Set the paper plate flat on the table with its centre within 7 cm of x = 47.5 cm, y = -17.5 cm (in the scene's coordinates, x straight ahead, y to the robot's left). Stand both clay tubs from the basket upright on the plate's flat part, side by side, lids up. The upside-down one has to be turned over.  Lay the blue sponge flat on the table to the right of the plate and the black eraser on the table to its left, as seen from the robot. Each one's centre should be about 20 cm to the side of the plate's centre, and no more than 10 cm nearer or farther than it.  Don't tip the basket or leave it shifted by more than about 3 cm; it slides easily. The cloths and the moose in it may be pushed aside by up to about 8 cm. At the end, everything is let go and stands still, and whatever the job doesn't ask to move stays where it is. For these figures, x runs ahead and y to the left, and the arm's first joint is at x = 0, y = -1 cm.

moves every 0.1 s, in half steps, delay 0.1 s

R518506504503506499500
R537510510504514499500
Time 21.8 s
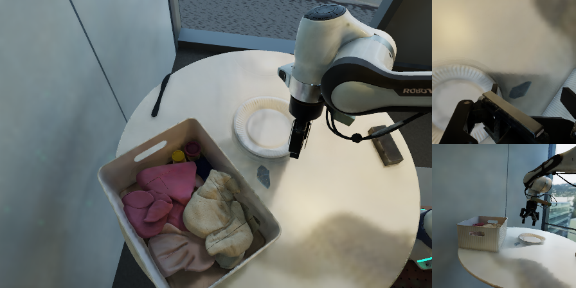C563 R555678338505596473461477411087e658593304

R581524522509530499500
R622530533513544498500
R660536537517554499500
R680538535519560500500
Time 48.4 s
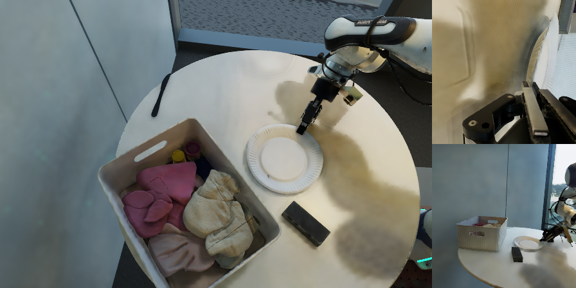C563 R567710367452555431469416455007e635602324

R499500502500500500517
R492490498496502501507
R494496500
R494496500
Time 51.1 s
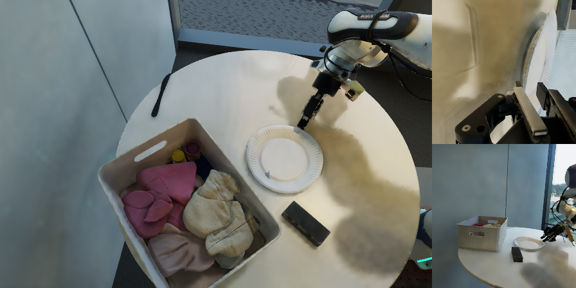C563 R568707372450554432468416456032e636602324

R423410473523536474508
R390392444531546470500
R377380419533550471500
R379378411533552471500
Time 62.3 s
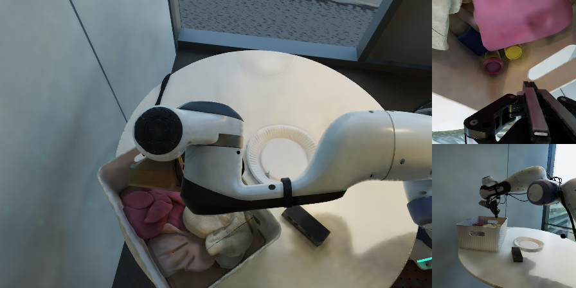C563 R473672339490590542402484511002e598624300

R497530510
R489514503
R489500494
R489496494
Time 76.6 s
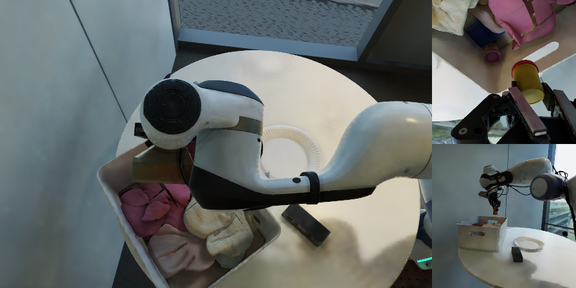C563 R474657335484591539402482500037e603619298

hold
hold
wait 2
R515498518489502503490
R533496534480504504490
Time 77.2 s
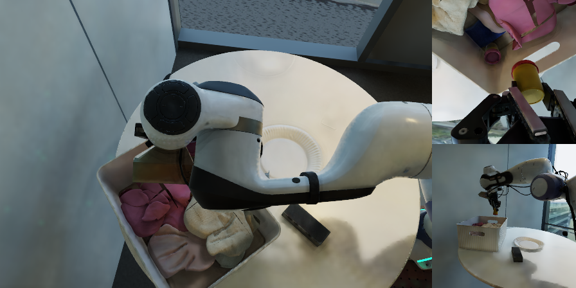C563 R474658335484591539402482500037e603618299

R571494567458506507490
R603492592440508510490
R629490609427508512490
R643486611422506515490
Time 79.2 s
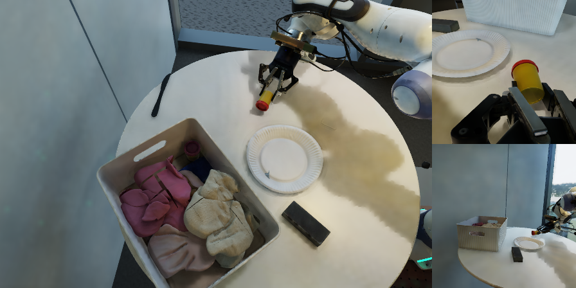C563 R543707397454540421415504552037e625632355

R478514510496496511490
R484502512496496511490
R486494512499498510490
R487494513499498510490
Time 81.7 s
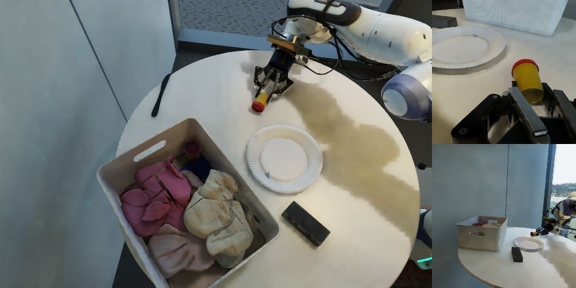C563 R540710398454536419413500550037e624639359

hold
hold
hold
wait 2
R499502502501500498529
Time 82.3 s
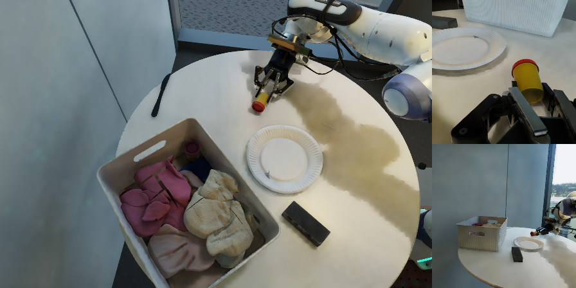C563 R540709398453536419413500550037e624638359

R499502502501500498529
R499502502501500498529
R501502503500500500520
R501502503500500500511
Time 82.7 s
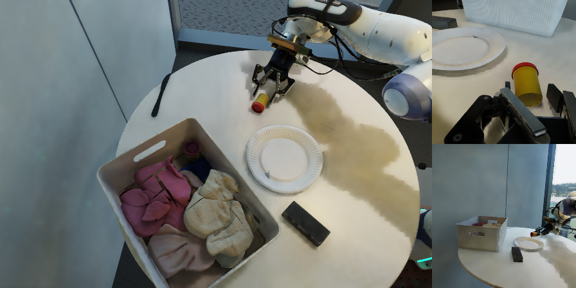C563 R540709398453536419413501550060e624638359

hold
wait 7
R500502500508498496500
R498504499513498494500
R499506497530498484500
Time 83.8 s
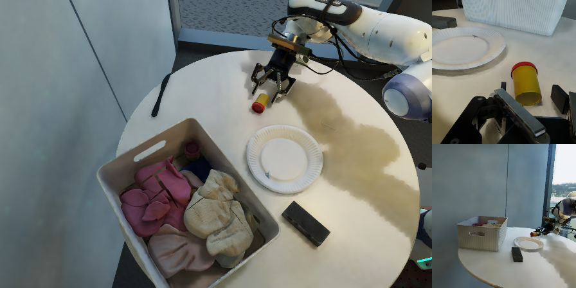C563 R540710398453537420414501550066e624637358

R502504494544498474500
R504500487557498466500
R506494481565498462500
R512492476567498461500
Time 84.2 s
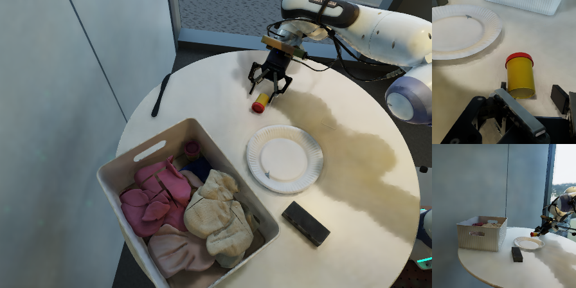C563 R538712400459558430414500551066e622631351

R516494476567498461500
R521498475567498461500
R522502478565500460500
R522504478565500460500
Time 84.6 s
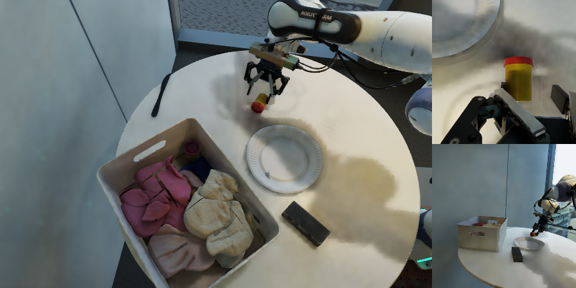C563 R537712400476588460414500550066e620616334

R521504480565498460500
R521502481565498460500
R518502483567498463500
R518500485565498462500
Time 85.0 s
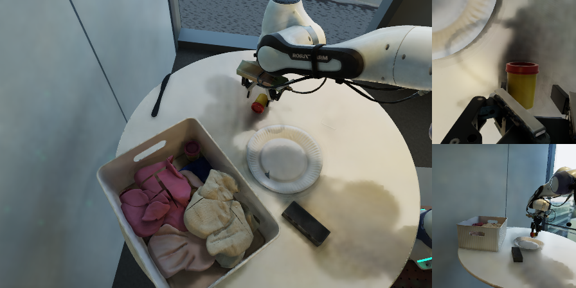C563 R538712399494599488414501551066e620610322

R515500486564496464500
R514498490554496469500
R511498493546496475500
R511498499533498481500
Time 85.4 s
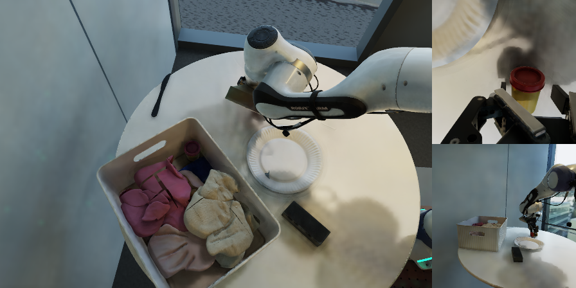C563 R538713396512597520414501551066e619608313

R511496504525498487500
R510496507515496492500
R508498507508496494500
R506498506506496496500
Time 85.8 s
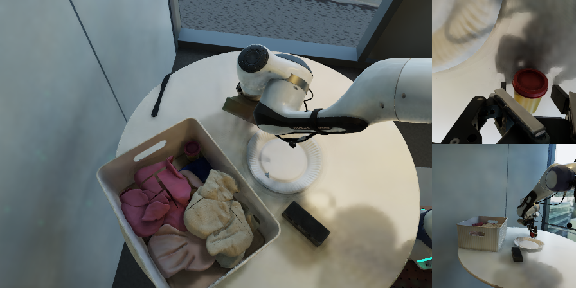C563 R539712396518593531414500552066e618607310

R505498504503496497500
R504498501503496497500
R501500498
hold
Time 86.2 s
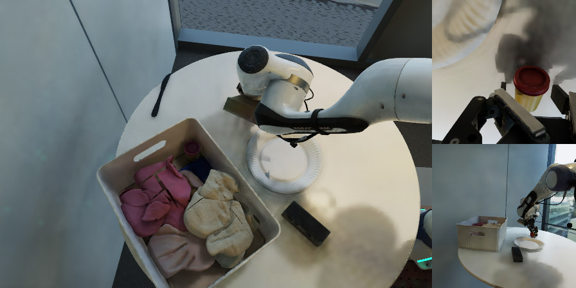C563 R540712397519593532414500551066e618607310

hold
hold
hold
hold
R502498501500500500460
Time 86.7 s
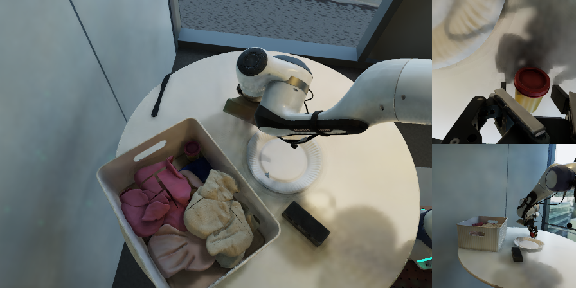C563 R539712397519593533413500550066e618607310

R502498501500500500460
R502498501500500500460
R500500500500500500460
R500500500500500500460
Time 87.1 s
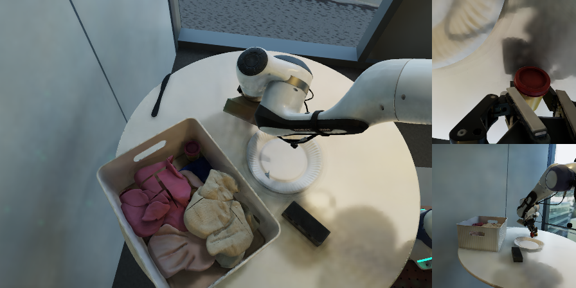C563 R539712397519592533413500550040e618607310

R500500500500500500462
R500500500500500500462
R500500500500500500462
hold
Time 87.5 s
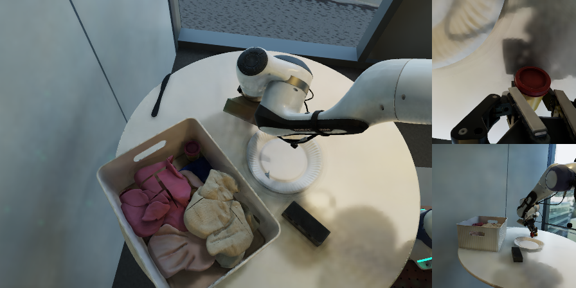C563 R539712397519592533414500550038e618607310

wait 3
R502484494487500506490
R502470488477498512490
R506446475455498523490
R510424463437496532490
R515422446427494538490
R516426432423492543490
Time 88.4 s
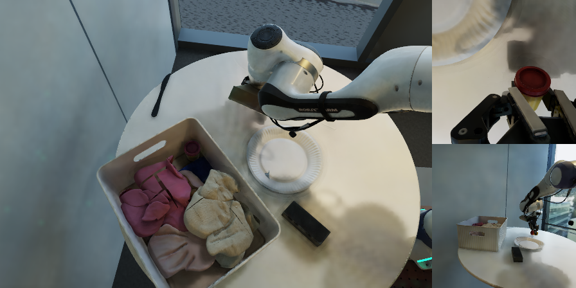C563 R541707394510598515414501551038e623604312

R516450411423492545490
R517470396423492545490
R520486387423492545490
R522492385423492545490
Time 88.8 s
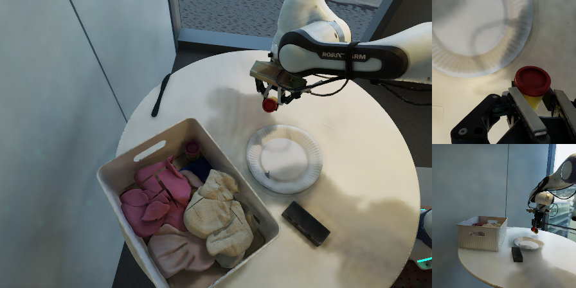C563 R545700383489597477414502550038e632601316

R524490386423492545490
R523486390424494547490
R519484395426496548490
R517484402428498548490
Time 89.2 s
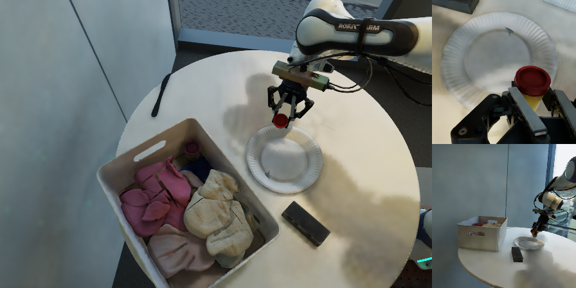C563 R551700367473577442412505547038e636600319

R509494425441498540490
R500506448454500533490
R490522472471500524490
R483532486484500518490
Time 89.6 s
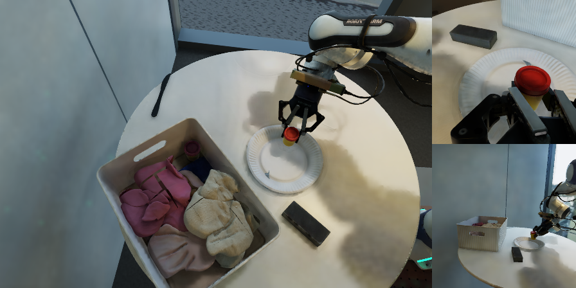C563 R556700354463552423411504545038e636601322

R480538498492500512490
R480538504494500511490
R478526510495502509490
R479514512495502509490
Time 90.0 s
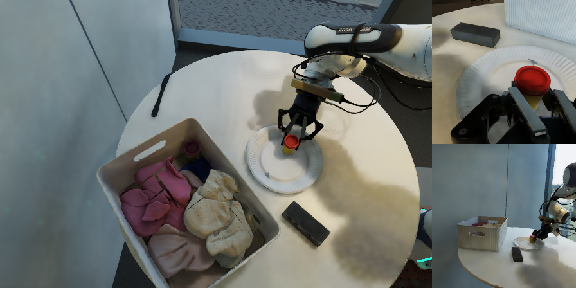C563 R556707352463548420410503544038e633603324

R479504514497504510490
R478498516498504508490
R478498516498504508490
R479498514498504508490
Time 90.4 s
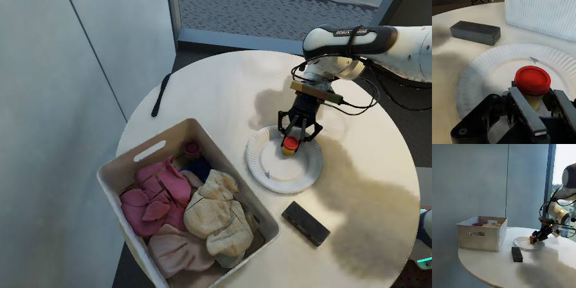C563 R556708352463547420410503544038e632604325

R481498515499502508490
R486500512
R491500508
R495498503
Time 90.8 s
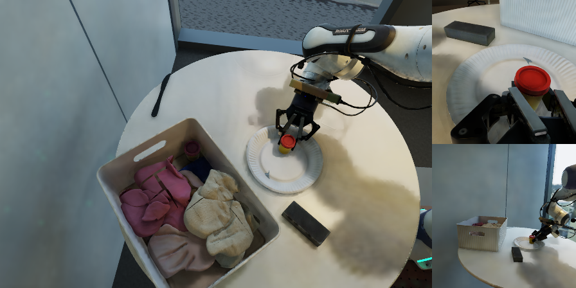C563 R554708353460546421411500546038e631605326

hold
hold
R503498497
R503498497
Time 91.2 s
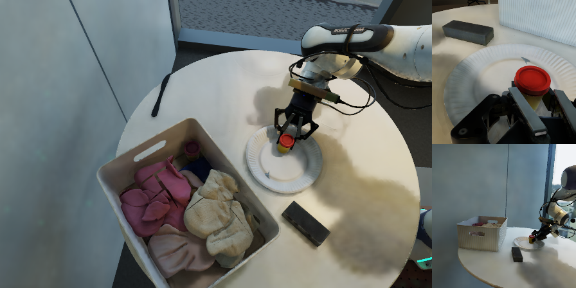C563 R553708354460545421411500545038e630605326

R503498497
R503498499
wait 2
R503500499501500498528
R503500499501500498528
R503500499501500498528
R502500501501500498520
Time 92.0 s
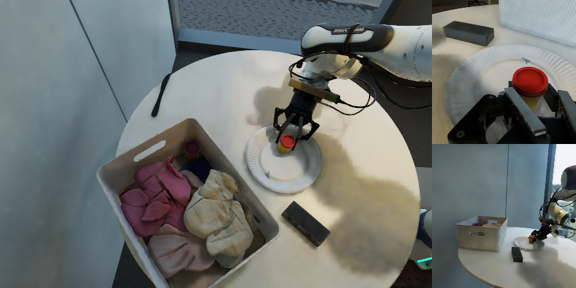C563 R553708353460545420411500545051e630605326

R502500501501500498510
hold
hold
hold
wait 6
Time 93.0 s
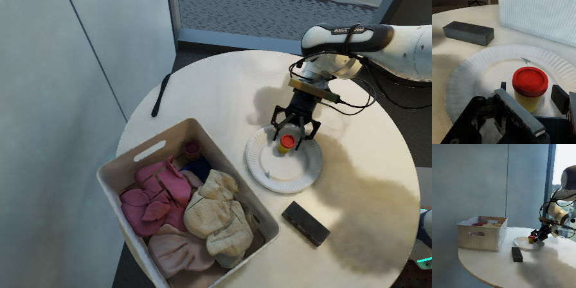C563 R553708354460545420411500545066e630605326

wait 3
R506472508
R510444516
R500400521509500499489
R487366521518498497489
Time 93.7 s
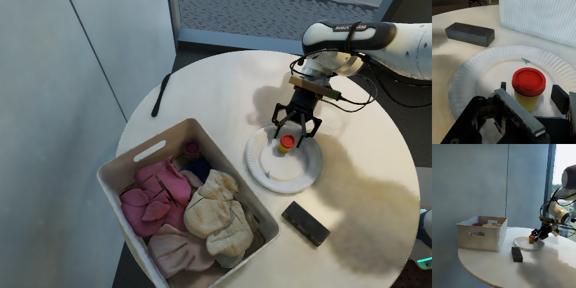C563 R554705355461546421411501545065e632604325

R448360500539496489492
R413368476557494485500
R385384459573492481500
R370394448578492481500
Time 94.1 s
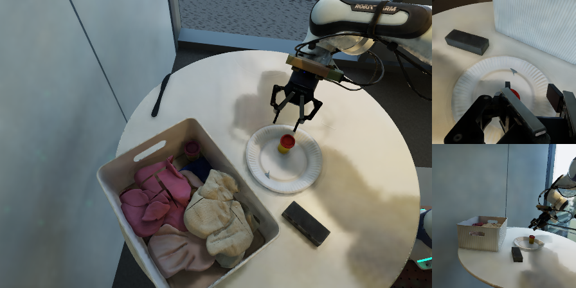C563 R548685357466563431410498543055e640599318

R365404448579492481500
R367414457579492481500
R362436464578492481500
R355452466578492481500
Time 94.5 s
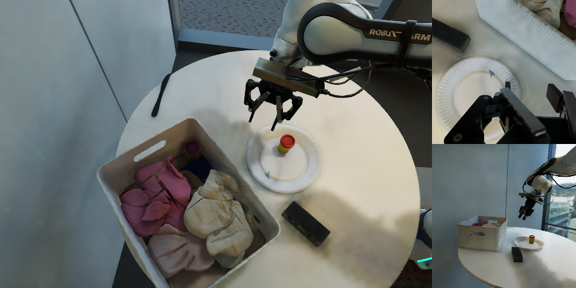C563 R529669349477590463407491536055e643596309

R343478466576492478500
R330500467576492478500
R317520467576490478500
R312532465577490476500
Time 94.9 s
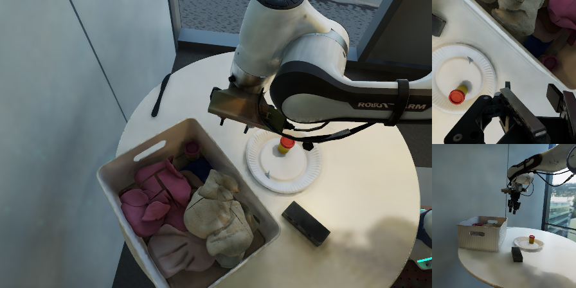C563 R510661343487599502405487528055e633599304

R333564476568492471500
R355590487563494468500
R402626511545496466500
R440648531531496468500
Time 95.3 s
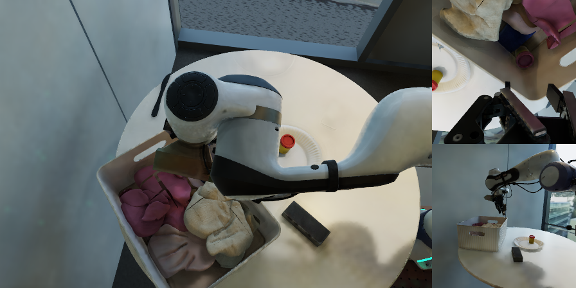C563 R489667338498593537403490521055e610612299

R470644541516498476500
R488626543507498483500
R495600534501496490500
R496586526499494496500
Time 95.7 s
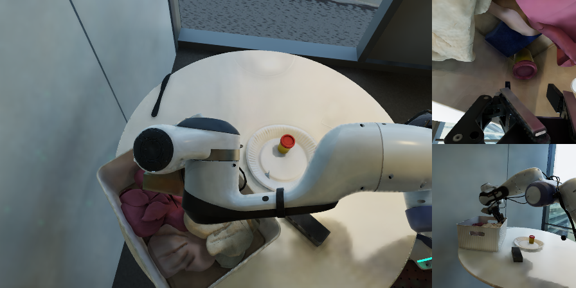C563 R484687343509588547402499521055e598625297

R500564515497494497500
R503548505497494497500
R503534499495496496500
R502528494495496496500
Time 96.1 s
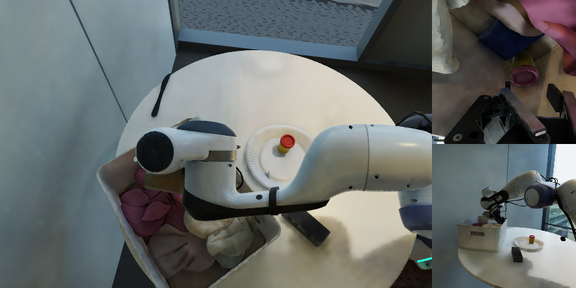C563 R484693347509587548402499521055e597626298

R502526494495496496500
R502526494495496496500
R500526494495496496500
R500522494497496497500
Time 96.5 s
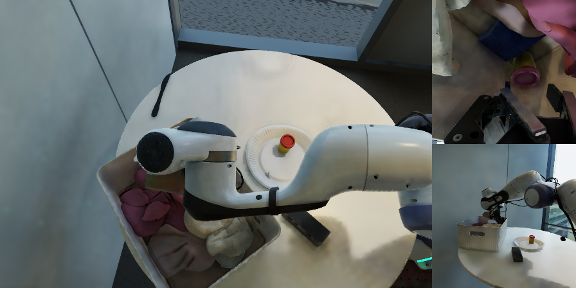C563 R484694347510587548402499521055e597626298

R498516493496496499500
R497508495
R498502493
R500500494
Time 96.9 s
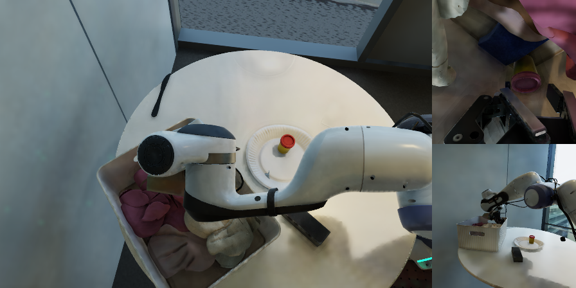C563 R484696347510587548402500520055e596627298

R499498496
R501498496
R501496498
R501496498
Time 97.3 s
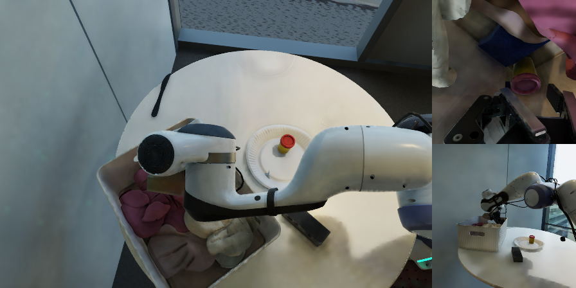C563 R484697346509588547402500519055e596627298

R501496498
R501496498
R500496500
hold
